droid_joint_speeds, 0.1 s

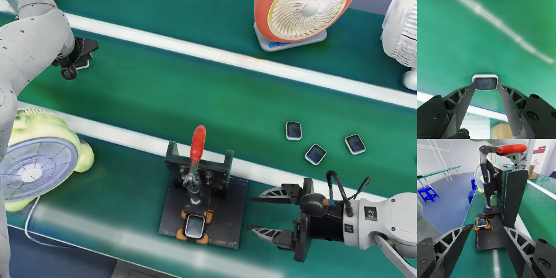R joints -64 -19 32 -116 45 5 48, 259 -39 156, -8 90 -44, 99 2 -13, 55. L joints 16 -50 27 -29 44 -39 -16, 565 501 15, 31 17 -93, -50 87 -1, 45. Camera 113 7 823, 37 10 -92, 27 -96 0

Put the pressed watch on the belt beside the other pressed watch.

[-0.12, -0.36, -0.28, -0.03, -0.71, 0.16, -0.43, 0.26, 0.00, 0.00, 0.00, 0.00, 0.00, 0.00, 0.00, 0.57]
